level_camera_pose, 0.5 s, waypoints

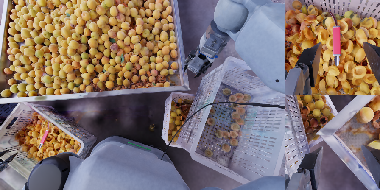R 213 578 204, -7 97 -22, -82 7 56, 49. L -687 743 -169, 16 84 52, 96 0 -28, 50. Camera 1146, 0 98 18, 100 0 0
R553644301493597478418507556049 L328686208516584552596500472050

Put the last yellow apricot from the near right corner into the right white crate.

R535664304496595470411510544050
